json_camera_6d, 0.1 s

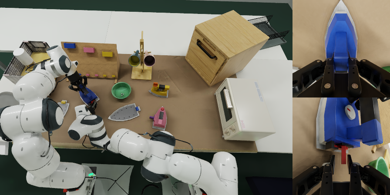R -358 48 1133, 4 -43 90, 50 -77 -39, 29. L -443 -51 1136, 23 65 72, 71 -62 34, 25. Camera 1046, 1 -48 -88
{"right": {"position": [-0.358, 0.048, 1.133], "rotation": [-0.866, -0.466, -0.183, 0.499, -0.774, -0.390], "gripper": 0.029}, "left": {"position": [-0.443, -0.051, 1.136], "rotation": [-0.669, -0.432, 0.604, 0.707, -0.620, 0.339], "gripper": 0.025}}

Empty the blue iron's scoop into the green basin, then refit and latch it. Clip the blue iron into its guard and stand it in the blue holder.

{"right": {"position": [-0.358, 0.047, 1.123], "rotation": [-0.863, -0.467, -0.194, 0.504, -0.768, -0.395], "gripper": 0.029}, "left": {"position": [-0.440, -0.043, 1.140], "rotation": [-0.667, -0.426, 0.612, 0.710, -0.614, 0.346], "gripper": 0.000}}
